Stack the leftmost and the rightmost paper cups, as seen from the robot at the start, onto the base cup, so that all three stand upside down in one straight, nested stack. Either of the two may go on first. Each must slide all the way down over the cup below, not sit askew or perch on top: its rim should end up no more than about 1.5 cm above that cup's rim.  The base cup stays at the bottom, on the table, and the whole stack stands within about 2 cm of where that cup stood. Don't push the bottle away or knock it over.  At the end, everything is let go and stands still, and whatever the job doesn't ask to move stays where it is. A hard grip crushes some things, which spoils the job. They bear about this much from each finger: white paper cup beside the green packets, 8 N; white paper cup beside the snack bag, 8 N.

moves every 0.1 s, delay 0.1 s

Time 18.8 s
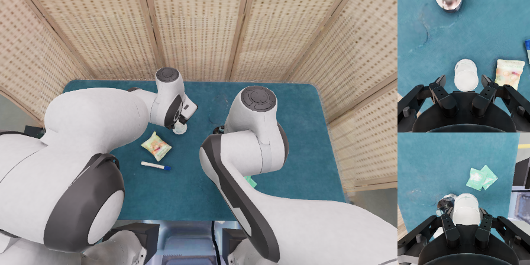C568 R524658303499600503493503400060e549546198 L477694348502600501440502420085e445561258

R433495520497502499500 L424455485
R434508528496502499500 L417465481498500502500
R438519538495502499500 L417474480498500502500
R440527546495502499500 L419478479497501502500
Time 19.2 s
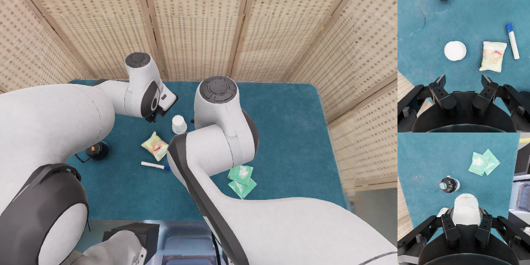C568 R506655307499600504494504400060e547546202 L457684349502600502441503419085e438556251

R445533555496502498500 L426482480497501502500
R448537560497502498500 L431484481497501502500
R453540564498502498500 L443487482498501502500
R456542567498502498500 L452489483498501502500
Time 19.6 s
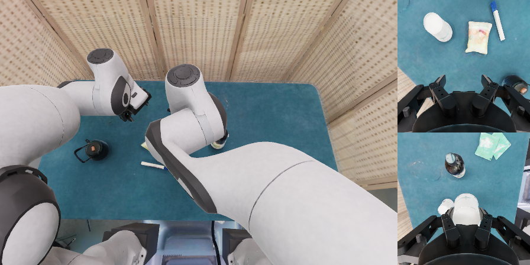C568 R490662318499600501493501400060e542548222 L435680348502600502441503419085e431553247

R463542566498502498500 L468491484497501502500
R468541565 L479493485497501502500
R477538559 L489494486497502502500
R485535552 L494494486497502501500
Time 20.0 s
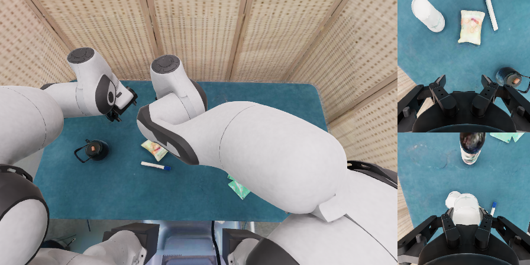C568 R477673335498600500493500400060e537557244 L424678347502600502441503419085e429552246

R493527540500502497500 L496494486497501501500
R498521529500502497500 L496494486497501501500
R502513521501502497500 L496494486497501501500
R504508515501501497500 L496494487497501501500
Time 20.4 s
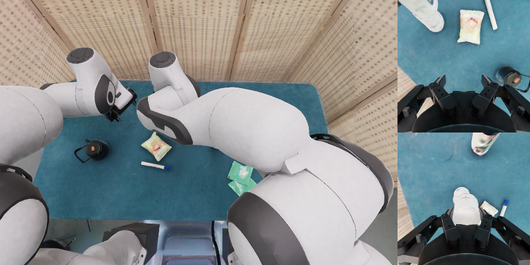C568 R474680342497600499493499400060e535563253 L424678347502600502441502419085e429552246

R505505513501501496500 L497495489
R506504511501501496500 L498496492
R506505511501501496500 L500498495
R507506510501502496500 L501500498
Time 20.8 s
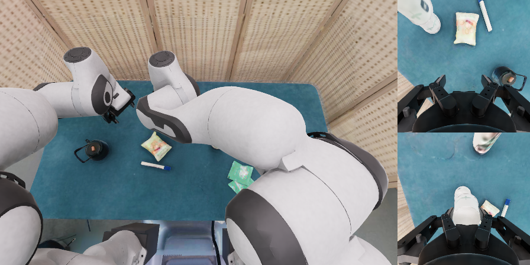C568 R474679343497600500493500400060e534564254 L423677344501600500440500420085e428552244

R506506509500502497500
R504504506 L501502501
R502502503 L501501502
L500501502
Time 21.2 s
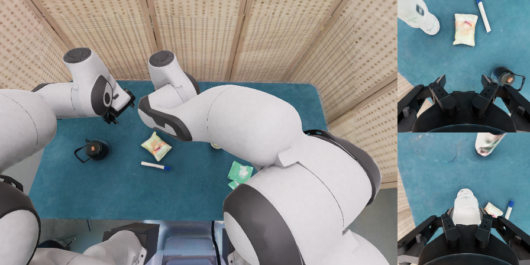C568 R476681345500600500492500400060e534565255 L423677343501600500440500420085e428551243

L500501502
R500498498 L499501502
R500498498 L499501502
R501499498 L500501502
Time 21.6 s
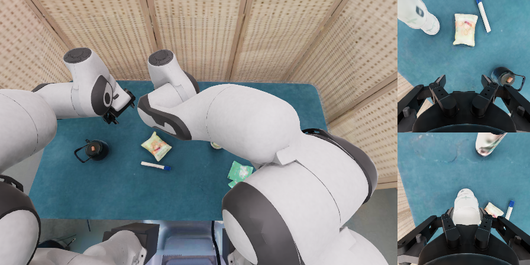C568 R475681345500600500491500400060e534566256 L423677343501600500440500420085e428551243

R501499499 L500501502
R501499499 L500501502
R501499499 L500501502
R501499499 L500501502
R501499499 L500501502
R501499499 L500501502
R501499499 L500501502
R501499499 L500501502
R501499499 L500501502
R501499499 L500500502
R501499499
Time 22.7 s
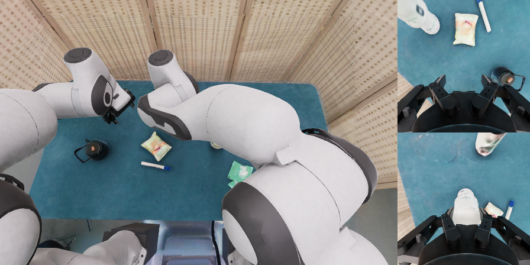C568 R475681345500600500492500400060e534566256 L423677343501600499440500420085e428551243

R501499499
R501499498
R501500498
R504503499
R506507501
R506517501
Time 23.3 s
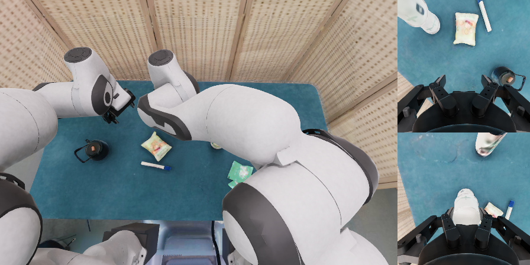C568 R476681345500600500491500400060e534565256 L423677344501600500440500420085e428551244

R504527502
R501535503
R498542504
R495543506
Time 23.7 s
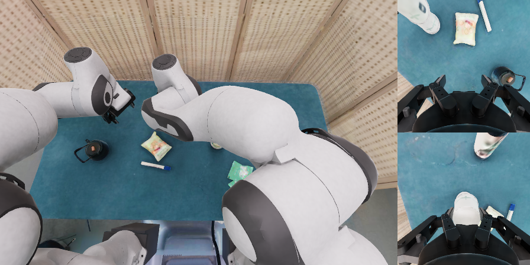C568 R478687344501600499491499400060e534567257 L423677344501600500440500420085e428551244

R494541506
R493535507
R493529507
R493521507
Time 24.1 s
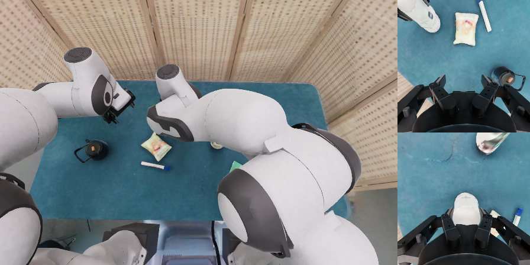C568 R479697344501600498491498400060e533570260 L423677344501600500440500420085e428551244

R493516507
R493511508
R493509508
R493508508
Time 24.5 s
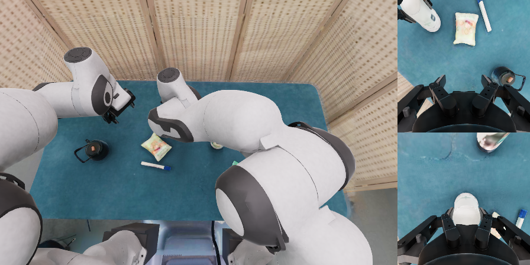C568 R479699343501600498492498400060e532571262 L423677344501600500440500420085e428551244

R493508508
R493508508
R494508507
R495506505
R497503504
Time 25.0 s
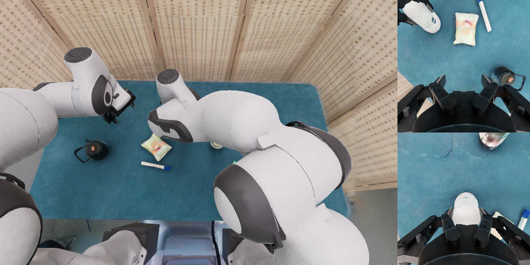C568 R477700345500600500492500400060e532572262 L423677344501600500440500420085e428551244

R499501503
hold
hold
hold
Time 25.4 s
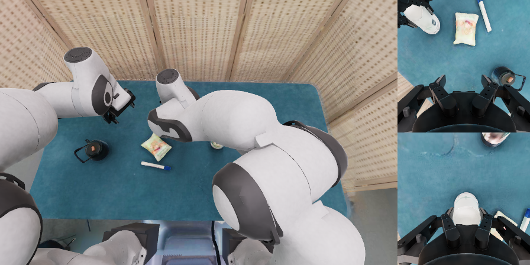C568 R477700346500600500491500400060e531573263 L423677344501600500440500420085e428551244

hold
R500499499500500500525
R500499499500500500525
R500492500500500500522
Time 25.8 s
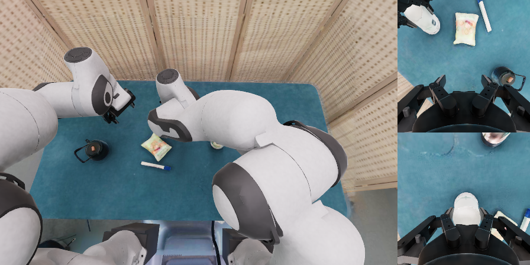C568 R477701345500600500491500400071e531573263 L423677344501600500440500420085e428551244

R500484500500500500514
R500467500500500500505
R501452497
R503440494
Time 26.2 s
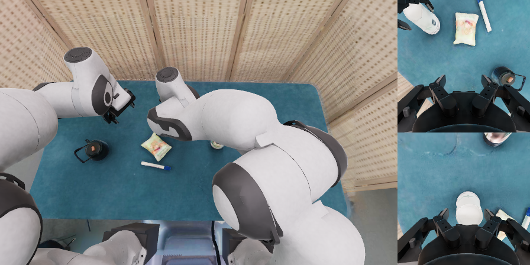C568 R476697348500600501491501400085e532572262 L423677344501600500440500420085e428551244

R502433490
R502439487
R502447486497499501500
R503463485496499501500
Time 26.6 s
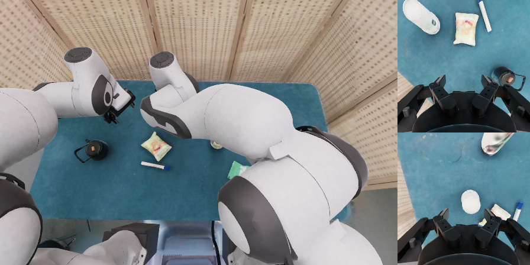C568 R476682349501600503491503400085e533567257 L423677344501600500440500420085e428551244

R503475486496498501500
R503485487496498501500
R502491487496498502500
R502493488496498502500
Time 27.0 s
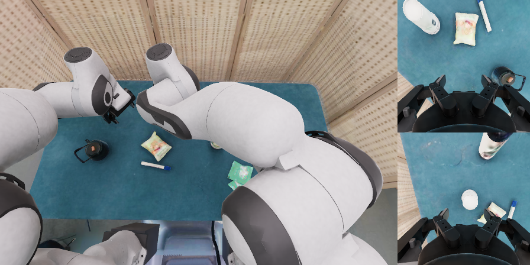C568 R477676349502600503490504401085e534564254 L423677344501600500440500420085e428551244

R502493488496498502500
R502493488496498502500
R502493488496498502500
R502492489497499501500
R503493492
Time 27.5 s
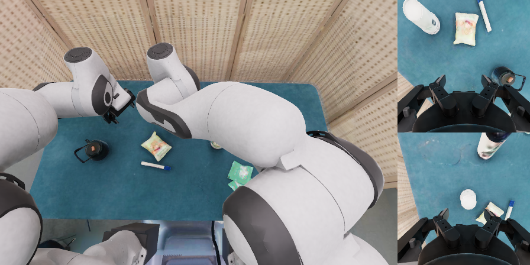C568 R476676347500600501491501400085e534564254 L423677344501600500440500420085e428551244

R502495494
R502498495
R501501497
R501502498
